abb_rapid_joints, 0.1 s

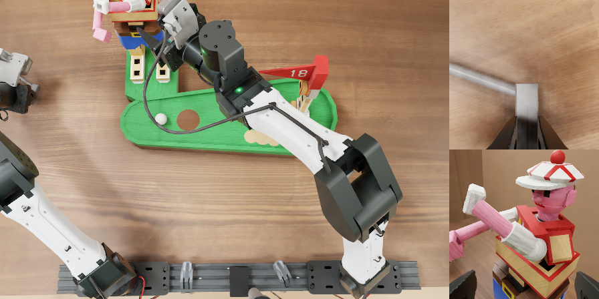R joints 38 117 88 24 -9 -6, 474 154 284, 68 73 -8, 73 -68 8, 70. L joints 37 136 105 -43 20 51, 445 522 19, 42 -10 -90, -27 -96 -1, 15. Camera 32 22 907, 28 1 -96, -1 -100 -1
T_ROB_R: MoveAbsJ [38.2,117.1,88.2,24.0,-8.9,-5.8], vmax, fine, tool0;
T_ROB_R: g_MoveTo 69.9;
T_ROB_L: MoveAbsJ [37.0,135.6,105.2,-42.8,19.6,50.8], vmax, fine, tool0;
T_ROB_L: g_MoveTo 15.4;

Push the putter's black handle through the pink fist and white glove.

T_ROB_R: g_MoveTo 70.2;
T_ROB_L: MoveAbsJ [37.0,135.7,106.2,-43.6,19.6,50.8], vmax, fine, tool0;
T_ROB_L: g_MoveTo 1.6;
